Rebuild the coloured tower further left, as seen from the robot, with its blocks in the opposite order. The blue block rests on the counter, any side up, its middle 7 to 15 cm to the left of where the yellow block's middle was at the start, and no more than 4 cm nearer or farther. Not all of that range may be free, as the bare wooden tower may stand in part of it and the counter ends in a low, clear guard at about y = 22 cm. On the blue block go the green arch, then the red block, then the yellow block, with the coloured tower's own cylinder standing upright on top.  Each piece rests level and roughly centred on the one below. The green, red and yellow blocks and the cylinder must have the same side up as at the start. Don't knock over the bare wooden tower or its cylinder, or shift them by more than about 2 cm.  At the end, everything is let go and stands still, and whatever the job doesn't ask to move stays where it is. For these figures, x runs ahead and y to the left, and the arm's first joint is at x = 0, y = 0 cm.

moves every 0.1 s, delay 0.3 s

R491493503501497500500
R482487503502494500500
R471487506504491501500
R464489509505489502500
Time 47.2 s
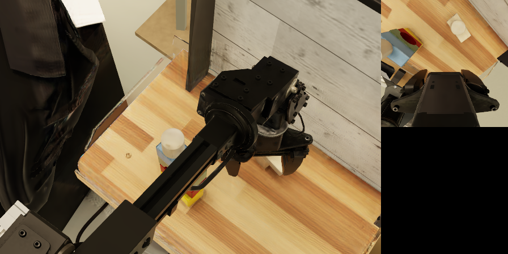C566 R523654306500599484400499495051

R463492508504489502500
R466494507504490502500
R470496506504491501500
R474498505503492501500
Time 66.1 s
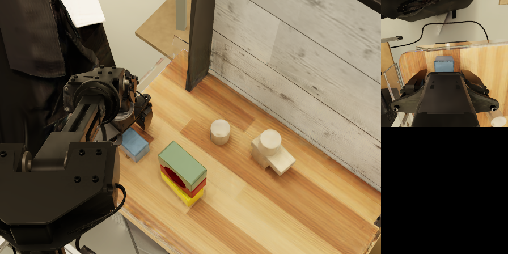C566 R480685328501600497433499426050

R509447496
R523451489502499499500
R536459481
R537476479
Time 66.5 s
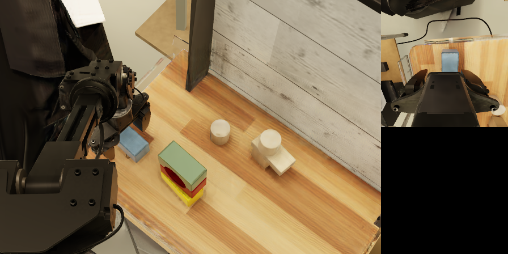C566 R480677325500600493433495426051

R531489480
R524496483
R520496486
R517497488
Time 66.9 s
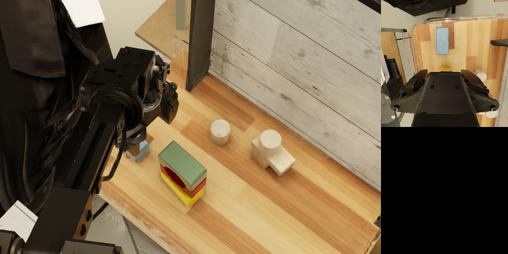C566 R491664320500600497434498425051

R511498492
R508501494
R505504495
R505505495
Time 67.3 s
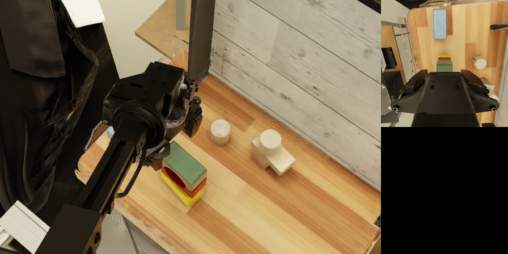C566 R497663316501600497433498425051

R506506496
R507506497
R506506497
R504504497
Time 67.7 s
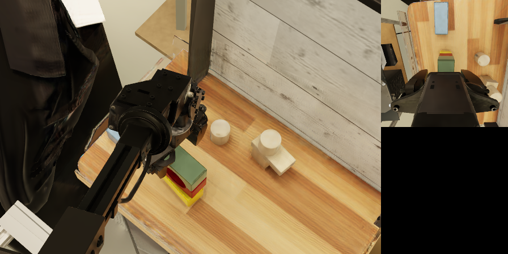C566 R499664314500600496433497426051

R503501498
R503500499
R503500499
R502500499
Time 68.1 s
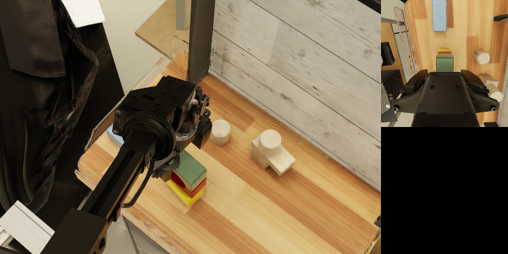C566 R500666313501600497433498426051

R502500499
R502499499
hold
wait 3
R500503500
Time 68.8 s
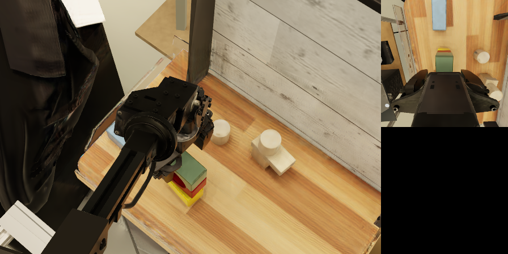C566 R501666313501600497433498425051

R500506500
R499507500
R499507500
R500508500
R500508499
R499508499
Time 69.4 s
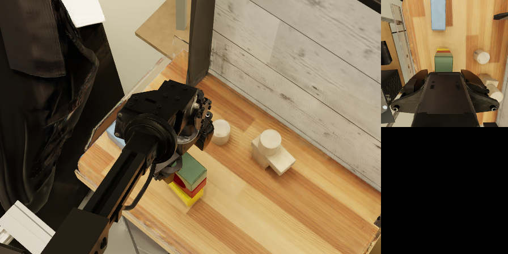C566 R501667313502600498433499425051

R499508500
R499508500
R499505500
R499502499
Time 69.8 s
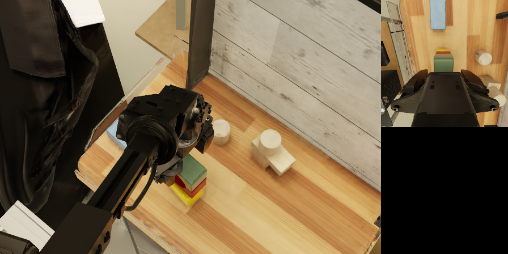C566 R501670313502600498434500425051

hold
hold
hold
hold
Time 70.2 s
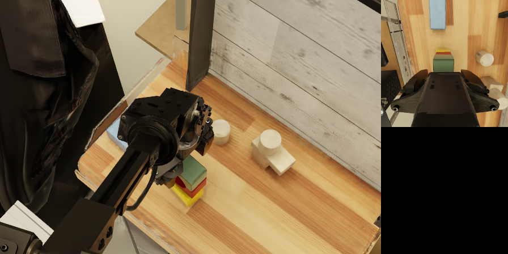C566 R501671313502600497434499425051

R499501500500500501469
R499500501500500501469
R499500501500500500481
R500500500500500500491
R500500500500500500491
R500500500500500500491
